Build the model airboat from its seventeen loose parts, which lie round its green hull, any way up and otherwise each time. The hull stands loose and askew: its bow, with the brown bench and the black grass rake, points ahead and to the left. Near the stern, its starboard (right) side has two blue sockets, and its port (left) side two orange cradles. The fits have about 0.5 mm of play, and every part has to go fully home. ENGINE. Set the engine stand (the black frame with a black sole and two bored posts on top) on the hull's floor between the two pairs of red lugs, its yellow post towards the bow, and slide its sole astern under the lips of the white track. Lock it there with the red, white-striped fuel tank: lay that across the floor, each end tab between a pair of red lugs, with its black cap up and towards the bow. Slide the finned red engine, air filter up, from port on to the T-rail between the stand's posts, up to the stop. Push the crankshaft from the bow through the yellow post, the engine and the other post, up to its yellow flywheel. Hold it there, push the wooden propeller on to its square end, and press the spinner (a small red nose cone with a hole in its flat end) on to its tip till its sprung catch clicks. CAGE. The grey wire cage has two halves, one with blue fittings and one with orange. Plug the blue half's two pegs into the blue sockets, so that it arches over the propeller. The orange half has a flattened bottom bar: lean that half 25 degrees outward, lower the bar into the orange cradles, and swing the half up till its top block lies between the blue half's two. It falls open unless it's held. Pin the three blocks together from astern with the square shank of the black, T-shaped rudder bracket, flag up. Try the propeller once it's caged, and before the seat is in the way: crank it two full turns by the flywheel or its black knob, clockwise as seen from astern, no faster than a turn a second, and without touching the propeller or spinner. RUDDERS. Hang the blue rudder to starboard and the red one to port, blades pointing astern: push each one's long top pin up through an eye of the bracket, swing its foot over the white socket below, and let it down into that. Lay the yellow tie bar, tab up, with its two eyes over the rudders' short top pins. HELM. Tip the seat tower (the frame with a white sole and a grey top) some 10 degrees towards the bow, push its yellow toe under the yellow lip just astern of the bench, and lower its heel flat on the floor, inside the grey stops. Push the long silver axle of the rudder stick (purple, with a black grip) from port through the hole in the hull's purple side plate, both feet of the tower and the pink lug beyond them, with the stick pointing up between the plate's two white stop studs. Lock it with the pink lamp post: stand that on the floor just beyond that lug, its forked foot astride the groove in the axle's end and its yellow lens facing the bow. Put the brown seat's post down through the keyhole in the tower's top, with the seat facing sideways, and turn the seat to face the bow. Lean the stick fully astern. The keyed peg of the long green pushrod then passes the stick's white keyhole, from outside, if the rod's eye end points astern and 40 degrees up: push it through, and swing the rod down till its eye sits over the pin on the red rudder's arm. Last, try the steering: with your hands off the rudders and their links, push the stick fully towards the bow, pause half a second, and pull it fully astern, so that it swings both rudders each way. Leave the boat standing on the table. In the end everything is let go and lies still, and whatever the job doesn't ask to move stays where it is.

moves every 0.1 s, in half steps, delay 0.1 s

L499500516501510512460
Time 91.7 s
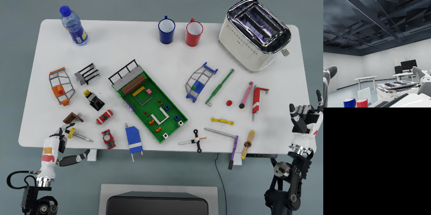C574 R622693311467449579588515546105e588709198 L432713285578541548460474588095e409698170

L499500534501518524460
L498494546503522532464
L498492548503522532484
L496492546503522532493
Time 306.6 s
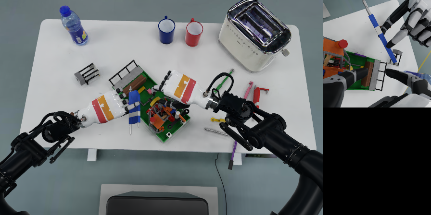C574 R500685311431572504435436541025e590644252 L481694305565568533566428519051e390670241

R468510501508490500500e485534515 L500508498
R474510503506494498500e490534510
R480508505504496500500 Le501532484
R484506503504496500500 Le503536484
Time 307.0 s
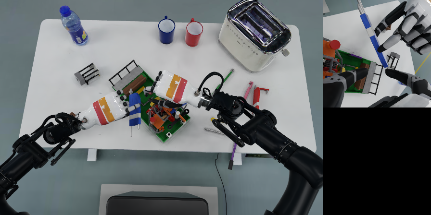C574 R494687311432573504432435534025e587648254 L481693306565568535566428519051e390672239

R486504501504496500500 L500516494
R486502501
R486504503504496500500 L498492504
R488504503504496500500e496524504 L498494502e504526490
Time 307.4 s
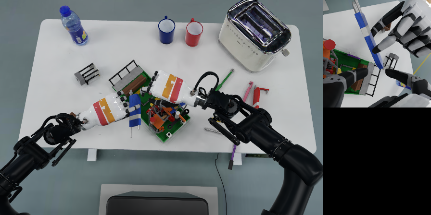C574 R492688311432573504432434531025e586650256 L481695305564569534566428520051e391676238

R490502500e500524502 Le505528488
R494500500 L502510494
R498502500 L500498500
L498494502
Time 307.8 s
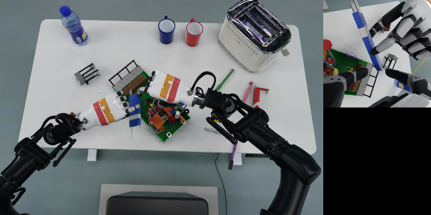C574 R491688311432573504431434529025e585652256 L481696304564569533567428521051e391678237

L498496504
hold
hold
hold
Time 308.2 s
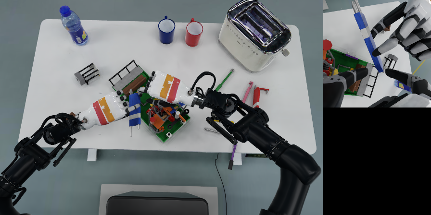C574 R491688311432573504431434529025e585652256 L481695305564569533566428520051e391678237

hold
hold
R492510502
R486520503
R488518501498500502500
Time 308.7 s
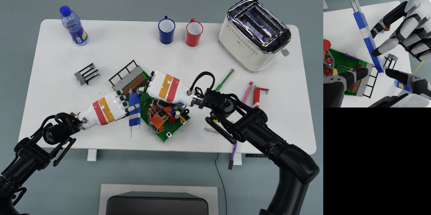C574 R489690312431573504431433529025e584653256 L481695305564569533566428520051e391679237

R490514500
R490512500
R490512500
R490512502e498522500
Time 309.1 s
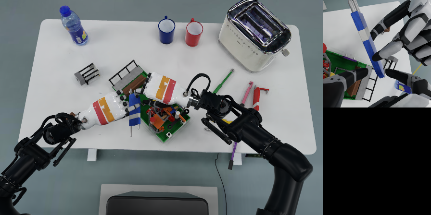C574 R487692312431572504432433530025e582656257 L481695305564569533566428520051e391679237

R490512500e498522500
R490510500
R494508500
R496504500
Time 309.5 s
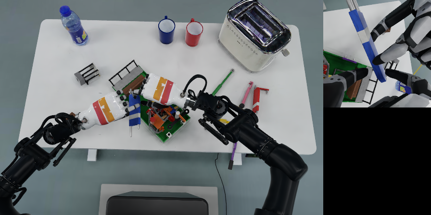C574 R486694312431572503432433530025e581659257 L481695305564569533566428520051e391679237

hold
R500500500500502500476
R502500502500502500476
hold
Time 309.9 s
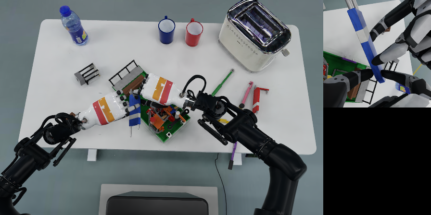C574 R485695312431572504432433530010e581659258 L481695305564569533567428520050e391679237

hold
hold
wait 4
L500500500500500500522
L500500500500500500522
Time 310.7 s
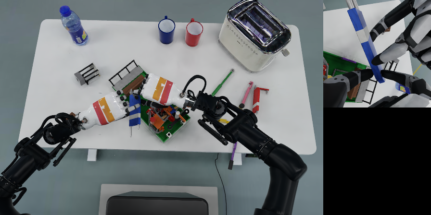C574 R485695312431572504432433530010e581659257 L481695305564569533567428520050e391679237

L500500500500500500518
L500500500500500500506
hold
hold
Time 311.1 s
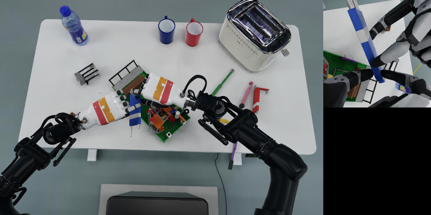C574 R486694312431572504432433530010e581659257 L481695305564569533566428520061e391678236

hold
L490494494
L482488491
L478488491
L486494493
L490496494e497508488
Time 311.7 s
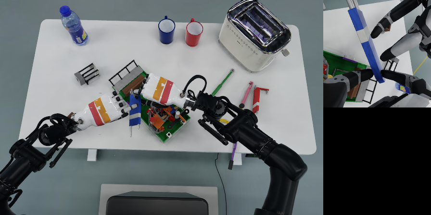C574 R486695312431572504432433530010e581659257 L478693304564569533566428520061e389677234

L490494494e497510488
L492500490
L494498490
L490494494
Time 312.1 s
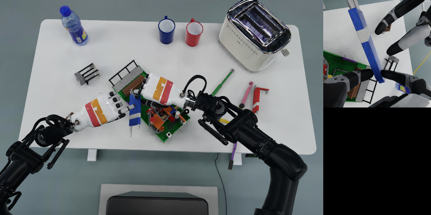C574 R486695312431572504432433530010e581659257 L476692303564569533566428520062e388677233

L490494494
L492496496
L498498496
Le502508496
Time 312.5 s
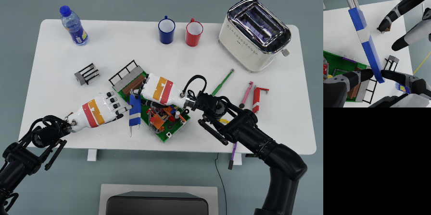C574 R486695312431572504432433530010e581659257 L475691302564569533566428521062e387677232

Le502510496
L502504496
L502502496
hold
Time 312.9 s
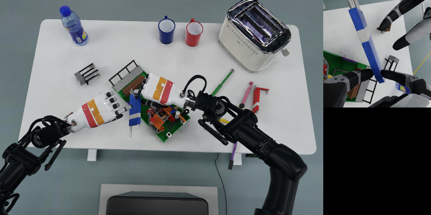C574 R486695312431572504432433530010e581659257 L474691302564569533566428520062e388677231

hold
hold
hold
hold
hold
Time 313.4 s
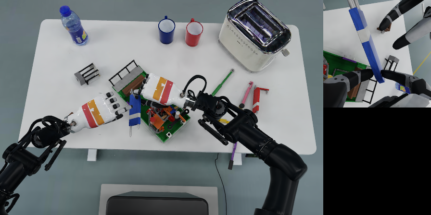C574 R486695312431572504432433530010e583657256 L474691302564569533566428520062e387677230

R515494475492508496496 L482504503490496500500
R532486451484516491496 L466508503480490501500
R538480446486514491496 L458508504480486503500
R538478446486514493496 L456508504480486503500
R542480444484518493496 L454510504478486501500
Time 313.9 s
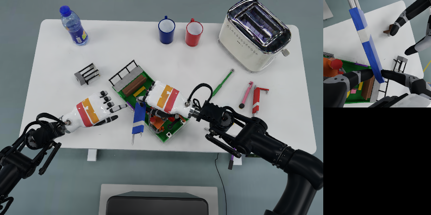C574 R492692302435576503433441545010e592650252 L468692302562573528564432535062e385674228

R538482448486516493496 L456510504480486503500
R536482448486516491496 L456510504480486503500
R540480444484518491496 L454508504478486501500
R536480446486516493496e540478456 L456508506480488503500
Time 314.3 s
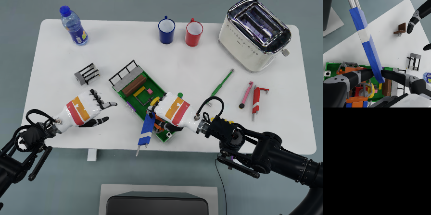C574 R499690293440580502436451559010e600644245 L461694303560577522561438549062e382670224

R540480450486516495496e540484452 L458508504480488503500
R544480448484518497496 L456508506478486503500
R544482452486518497496 L456508504480486503500
R552486464490514504496 L456506504480486503500
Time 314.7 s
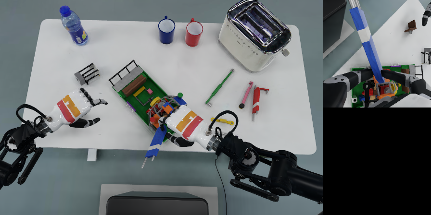C574 R507687282443582499442461572010e608640234 L453695304558580515557447563062e380666222

R565492475491514512496 L454508504478486503500
R567500483489514515496 L454508506480488503500
R568506497493510522496 L450508508478486503500
R573510511497508530496 L446508506476482501500
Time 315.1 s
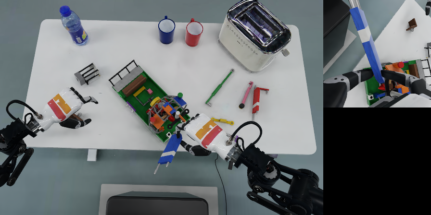C574 R520685277434575498453460579010e615639220 L444698305556582506550460577062e379661219

R559516515497508522496 L458502506482486503500
R557518518499508522496 L456506506480488503500
R563516521501504530496 L448506508476484501500
R553520520499506520496 L458502508484488503500
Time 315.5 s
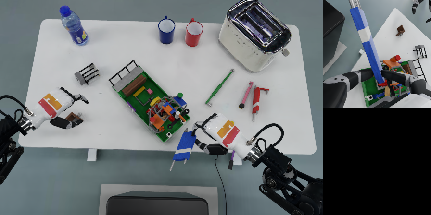C574 R532687280420560500464452580010e618642214 L435700306556583498542474587062e379658218

R551520518499506520496 L480498505494494502500
R557516520501504530496 L494498502
R549522518499504520496
R541526514497506520496e504550498
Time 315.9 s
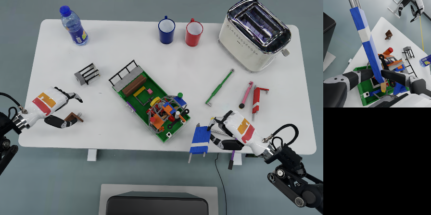C574 R542690284412546503475447581010e619649213 L433700306555583497540477589062e378657218

R547526518499508530496e510616458
R549548520493518534496
R547556518490524538496e487654431
R539572516486532537496e477636437
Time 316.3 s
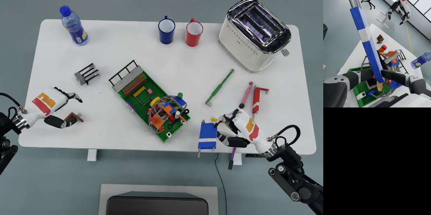C574 R546693287405531507487444582010e619662210 L433700306555583497540477589062e378657218

R525576513483534533496e470606451
R500570506483530527496
R488560507483528523496
R480562503483528521496
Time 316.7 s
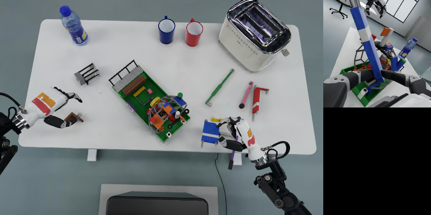C574 R550708291405511528521455587010e612685200 L433700306555583497540477589062e378657218

R476562503483528519496e448576462
R476560503483528521496e438578455
R482558505483530521496
R480562503483530519496
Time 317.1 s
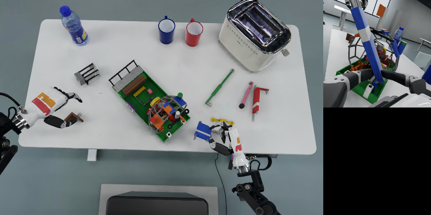C574 R546719291410504544541468585010e603697195 L433700306555583497540477589062e378657218

R478560503483528519496e423560467
R478556503481526519496e420554463
R484552505477528521496
R486542503475524519496
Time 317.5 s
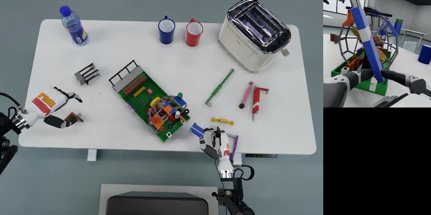C574 R542730292421500561560486578010e590707189 L433700306555583497540477589062e378657218

R486536503473520517496
R488524501471516515496e459514474
R490516498469512515496e463510474
R498510502469514515496
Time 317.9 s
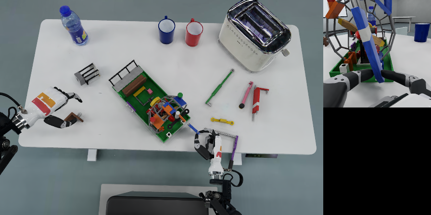C574 R540738293429506570571509570010e582711186 L433700306555583497540477589062e378657218

R494508504469512515496
R486498511482506509496
R487494515494502504496e464512496
R491496512e456512490
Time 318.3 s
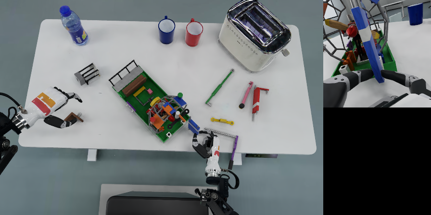C574 R538739294433513573573527563010e578712186 L433700306555583497540477589062e378657218

R494502508496502502496
R494502508
R492498510498502500496e474506501
R492500510e468508497
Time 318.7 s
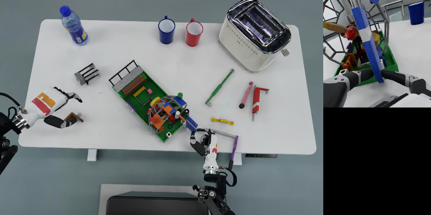C574 R536740296433513573573529561010e574714186 L433700306555583497540477589062e378657218

R496502506
hold
hold
hold
